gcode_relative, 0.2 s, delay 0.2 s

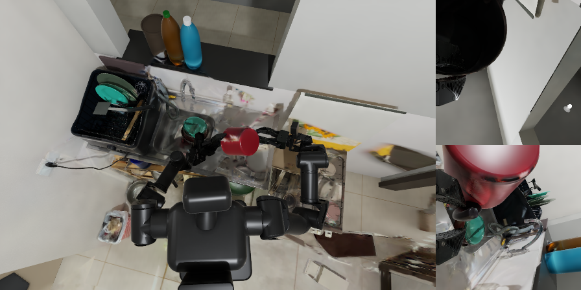R 429 -254 397, 39 87 -29, 84 -47 -27, 33. L 396 -89 460, 23 -70 67, 11 70 70, 7. Camera 20 -44 1450, 32 0 -95, -3 -100 -1

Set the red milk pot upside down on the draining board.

T1 G91 G1 X1.5 Y2.6 Z-1.1 A0.0 B0.0 C0.0 S32.5
T2 G91 G1 X0.0 Y0.0 Z0.0 A0.0 B0.0 C0.0 S0.0
